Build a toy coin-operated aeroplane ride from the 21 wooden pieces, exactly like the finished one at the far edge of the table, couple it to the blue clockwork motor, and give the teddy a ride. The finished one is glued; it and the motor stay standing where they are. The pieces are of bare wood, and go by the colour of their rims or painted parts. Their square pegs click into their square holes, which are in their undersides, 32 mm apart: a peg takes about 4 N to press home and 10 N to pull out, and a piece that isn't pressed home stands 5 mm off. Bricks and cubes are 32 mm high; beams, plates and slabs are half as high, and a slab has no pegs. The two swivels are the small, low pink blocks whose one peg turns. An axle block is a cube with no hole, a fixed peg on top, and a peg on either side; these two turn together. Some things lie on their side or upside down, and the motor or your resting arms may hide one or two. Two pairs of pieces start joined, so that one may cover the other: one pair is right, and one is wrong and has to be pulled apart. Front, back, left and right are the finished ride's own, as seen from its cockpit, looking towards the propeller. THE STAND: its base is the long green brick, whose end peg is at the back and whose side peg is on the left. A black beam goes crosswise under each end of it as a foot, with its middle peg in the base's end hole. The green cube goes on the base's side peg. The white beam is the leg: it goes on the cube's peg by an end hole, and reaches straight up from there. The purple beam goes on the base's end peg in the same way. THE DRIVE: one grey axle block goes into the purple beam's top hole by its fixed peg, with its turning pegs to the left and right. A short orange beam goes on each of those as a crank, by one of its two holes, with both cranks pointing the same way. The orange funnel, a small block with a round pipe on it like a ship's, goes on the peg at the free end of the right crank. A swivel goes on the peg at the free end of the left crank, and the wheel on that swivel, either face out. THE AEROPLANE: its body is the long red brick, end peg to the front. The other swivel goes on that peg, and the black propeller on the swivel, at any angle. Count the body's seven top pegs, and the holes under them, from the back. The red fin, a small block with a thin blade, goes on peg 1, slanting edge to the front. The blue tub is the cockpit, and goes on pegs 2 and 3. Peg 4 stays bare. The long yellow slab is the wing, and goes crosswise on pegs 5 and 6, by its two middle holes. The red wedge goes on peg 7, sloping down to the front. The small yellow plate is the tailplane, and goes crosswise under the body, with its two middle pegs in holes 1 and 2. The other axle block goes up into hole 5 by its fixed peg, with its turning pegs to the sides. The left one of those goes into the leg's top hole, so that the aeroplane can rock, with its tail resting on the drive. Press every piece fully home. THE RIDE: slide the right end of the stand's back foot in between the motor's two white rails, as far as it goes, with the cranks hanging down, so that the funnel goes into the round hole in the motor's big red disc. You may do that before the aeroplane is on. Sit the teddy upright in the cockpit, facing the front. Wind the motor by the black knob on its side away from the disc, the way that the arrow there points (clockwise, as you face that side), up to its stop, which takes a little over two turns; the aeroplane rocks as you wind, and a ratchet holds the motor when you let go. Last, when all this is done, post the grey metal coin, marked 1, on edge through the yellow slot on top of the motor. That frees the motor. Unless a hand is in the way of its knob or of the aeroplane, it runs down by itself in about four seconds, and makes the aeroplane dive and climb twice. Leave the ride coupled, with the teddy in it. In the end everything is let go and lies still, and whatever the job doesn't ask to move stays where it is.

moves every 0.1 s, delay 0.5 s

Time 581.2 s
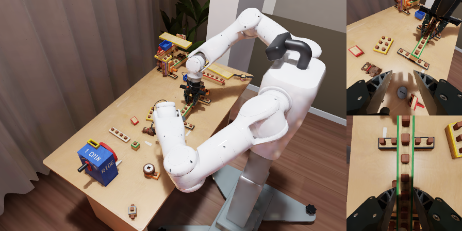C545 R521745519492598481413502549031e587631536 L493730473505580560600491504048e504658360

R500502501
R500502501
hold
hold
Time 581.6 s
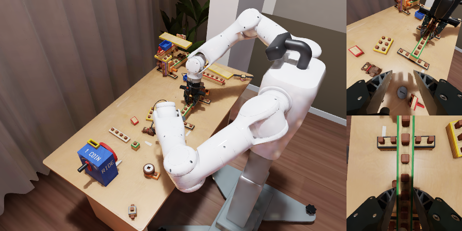C545 R521746519492598481413502549031e587632536 L493730473505580560600491504048e504658360

hold
hold
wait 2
R500498499
R500496499
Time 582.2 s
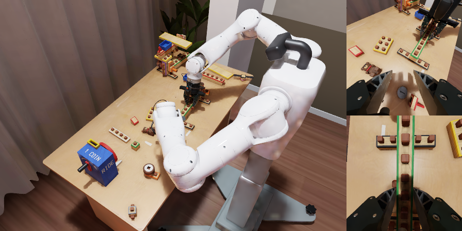C545 R521747519492598482413502549031e586632536 L493730473505580560600491504048e504658360

R500495500
R501495501502500500490
R501497501
R500499500
R500501501
R501502501
R500502500
R500502500
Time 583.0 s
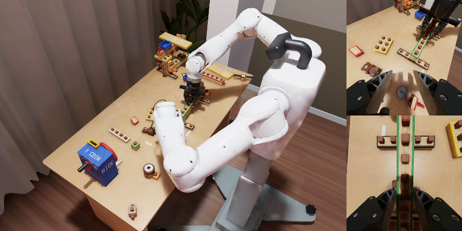C545 R521746519492598483413501549031e587631536 L493730473505580560600491504048e504658360

R500503500
R500503500
hold
hold
hold
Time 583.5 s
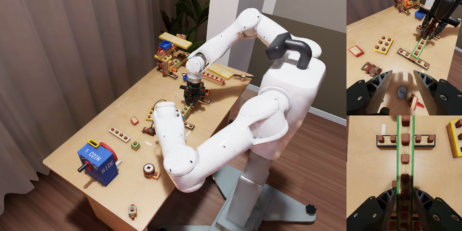C545 R521746519492598483413501549031e586631536 L493730473505580560600491504048e504658360

hold
R500502500
R501503500
R501504500
